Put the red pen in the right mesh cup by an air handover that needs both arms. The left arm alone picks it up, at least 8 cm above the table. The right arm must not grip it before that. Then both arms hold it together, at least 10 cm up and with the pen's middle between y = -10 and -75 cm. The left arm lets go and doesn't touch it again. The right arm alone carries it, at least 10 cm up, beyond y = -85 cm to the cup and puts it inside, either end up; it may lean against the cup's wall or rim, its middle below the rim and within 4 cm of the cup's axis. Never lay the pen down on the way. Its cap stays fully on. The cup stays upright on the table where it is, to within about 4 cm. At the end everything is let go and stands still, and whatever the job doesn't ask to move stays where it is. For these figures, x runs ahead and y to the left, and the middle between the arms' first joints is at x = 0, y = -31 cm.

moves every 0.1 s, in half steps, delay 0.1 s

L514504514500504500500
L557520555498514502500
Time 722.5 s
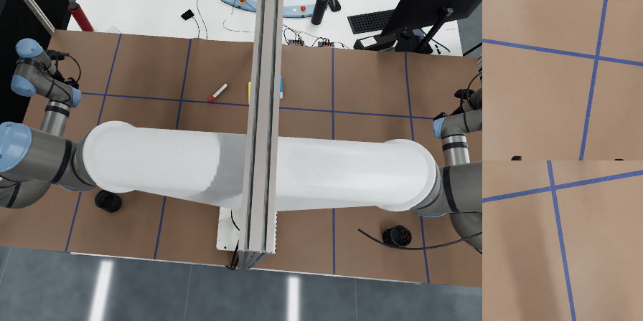C571 R719828399495599490597503475087 L305823439494600500600506505088

L627544614497528506500
L722574670497546508500
L701566649497540506500
L661552611498530504500
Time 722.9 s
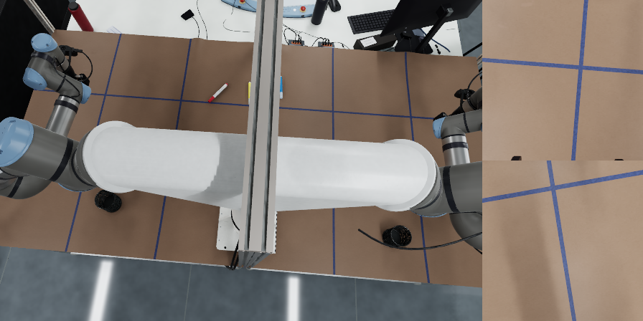C571 R719828399495599490597503475087 L321828453491600500599509492088

L731574623498540504500
L682560591498530502500
L802596612498546500500
L750578584498538500500
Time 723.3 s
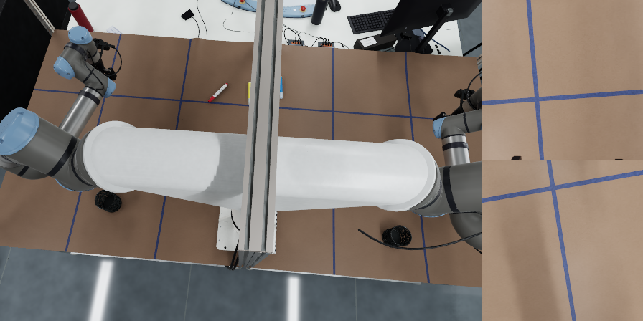C571 R719828399495599490597503475087 L345836466490599500597510478088

L697560559498528500500
L791586553498540496500
L732568536498530496500
L855600523497544492500
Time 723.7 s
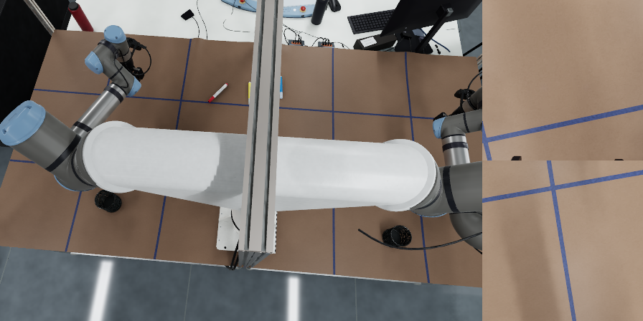C571 R719828399495599490597503475087 L375846475490600501593509463088

L787580511497536494500
L722560501500526496500
L791574477499534492500
L725556477499526494500
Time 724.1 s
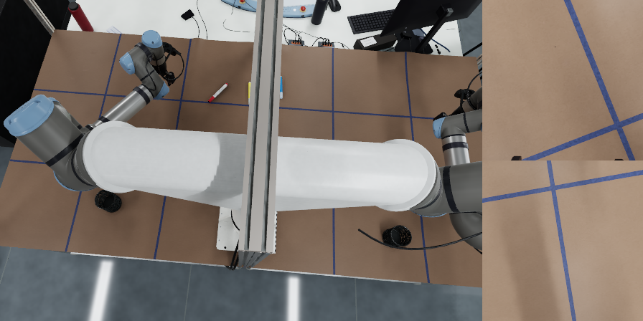C571 R719828399495599490597503475087 L408855476493600501587507451088

L804570449497534488500
L738552455497526490500
L758554436497528490500
L720542439497522490500
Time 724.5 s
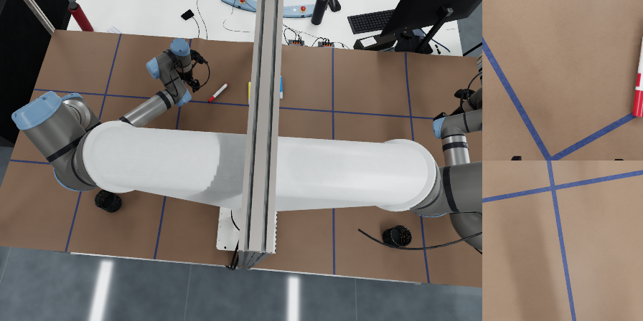C571 R719828399495599490597503475087 L440862471497600501580503440088

L663530452499516494500
L607518467500510496500
L560510481500506498500
L529504490
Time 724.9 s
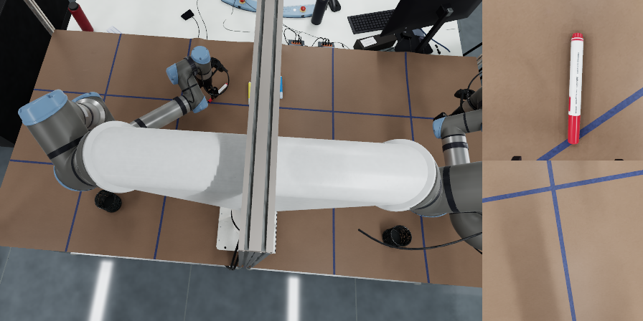C571 R719828399495599490597503475087 L458866466499600500576501435088

L516502496
L508500499
L504500500
hold
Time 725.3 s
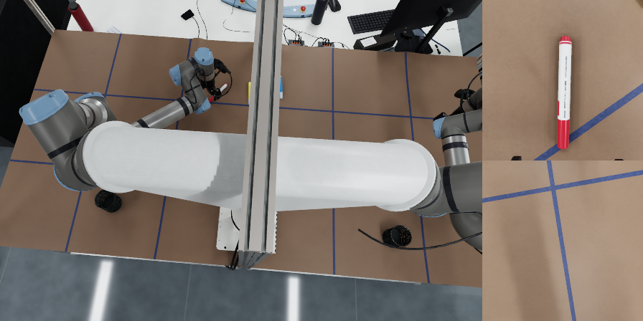C571 R719828399495599490597503475087 L460866465500600500576500434088

hold
hold
hold
L503504512500500500460
L511508521500500500460
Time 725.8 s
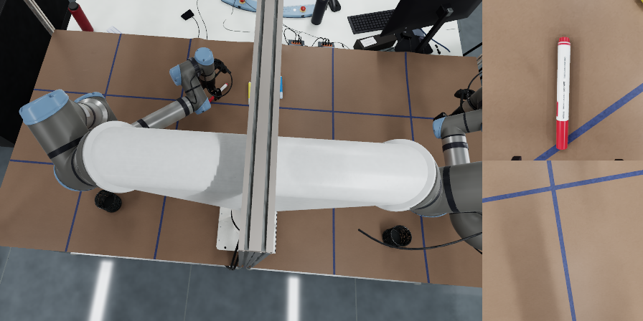C571 R719828399495599490597503475087 L460866465500600500575500434088

L516510530500498500460
L518510534
L517514536500498498466
L517518536500498498481
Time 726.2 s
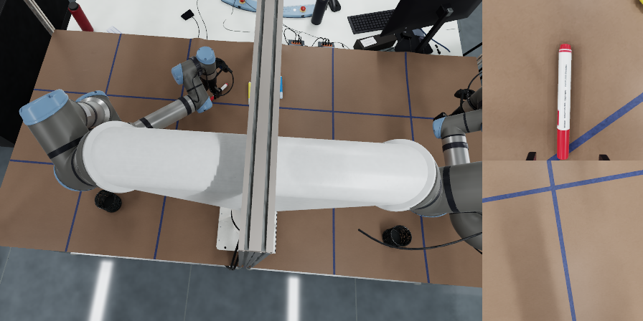C571 R719828399495599490597503475087 L462868468499600500576500434049

L519522538500498498495
L519524538
L519524538
L516528532
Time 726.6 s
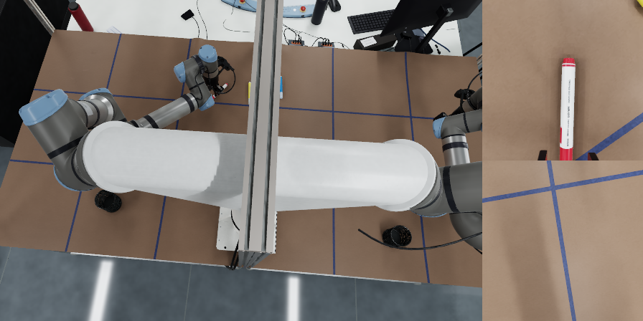C571 R719828399495599490597503475087 L465871472500600500576500435044

L514532529
L511536525
L511540523
L508536517
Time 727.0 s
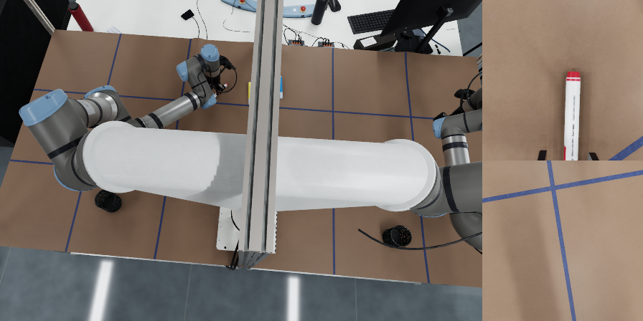C571 R719828399495599490597503475087 L466875476500600500576500435044

L507538511
L505538507
L505528505500498500460
L502520504500498500460
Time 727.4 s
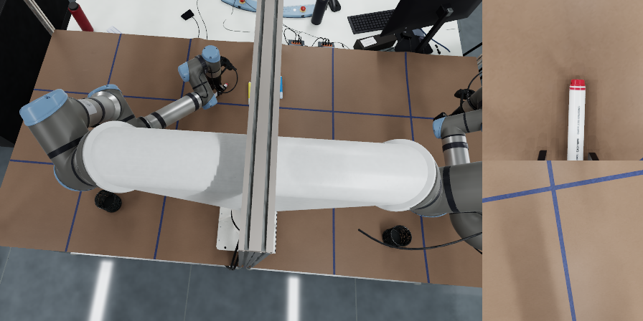C571 R719828399495599490597503475087 L467879477500600500576500435044

L502512502500498500460
L502506500
L502504500500500500466
L502502500500500500480
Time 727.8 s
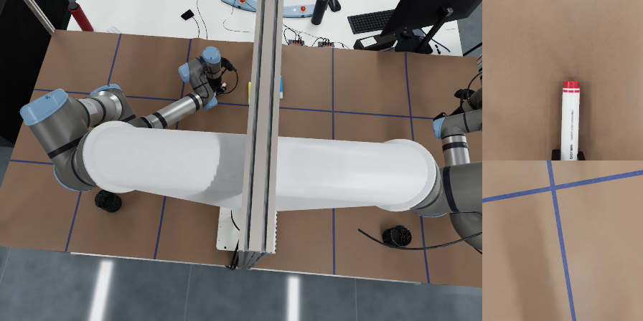C571 R719828399495599490597503475087 L467881478500600500577500436016

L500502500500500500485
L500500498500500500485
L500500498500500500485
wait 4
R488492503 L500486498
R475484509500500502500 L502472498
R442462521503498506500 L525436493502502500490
